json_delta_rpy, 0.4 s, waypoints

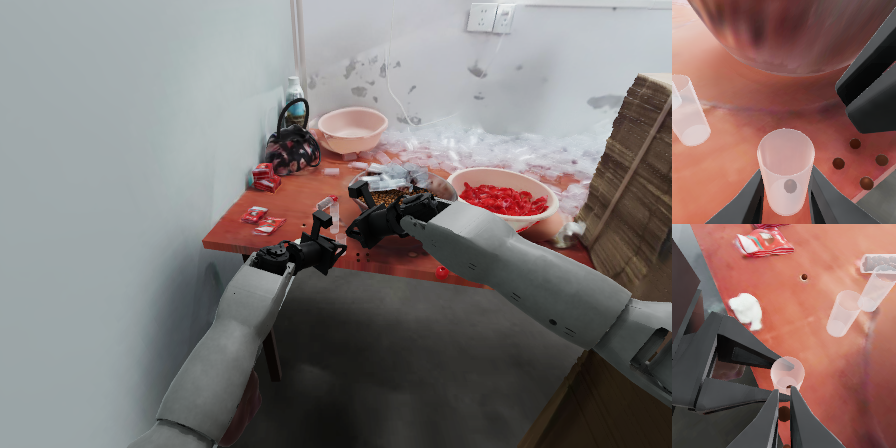R 789 23 86, 53 62 -58, 76 -65 0, 7. L 807 52 25, 66 -68 -32, -72 -69 -1, 27. Base. Camera 151 58 563, 81 0 -58, -1 -100 -1

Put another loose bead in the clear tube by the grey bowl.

{"right": {"position": {"x": 21.3, "y": 16.4, "z": -12.3}, "rotation": {"roll": -0.3, "pitch": 0.3, "yaw": 1.8}, "grip": 0.01}, "left": {"position": {"x": -0.1, "y": 0.0, "z": 0.0}, "rotation": {"roll": 0.0, "pitch": 0.1, "yaw": 0.0}, "grip": 0.22}}
